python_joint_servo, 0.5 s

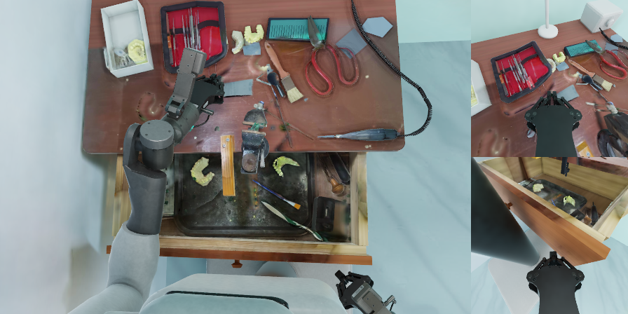R joints 16 69 -126 -109 14 -31 -51, 52 -163 -97, 58 57 -58, 70 -71 0, 0. L joints -2 10 13 -111 -4 60 -11, 493 110 37, 71 -30 -64, -39 -92 0, 6. Camera 166 -68 952, 16 14 -98, 1 -99 -14
right.servo_j([0.288, 1.213, -2.198, -1.898, 0.246, -0.535, -0.888])
right.gripper.move(0.000)
left.servo_j([-0.040, 0.174, 0.219, -1.937, -0.072, 1.042, -0.189])
left.gripper.move(0.006)

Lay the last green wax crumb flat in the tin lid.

left.servo_j([0.395, 0.356, 0.045, -2.231, -0.145, 0.804, -0.309])
left.gripper.move(0.003)
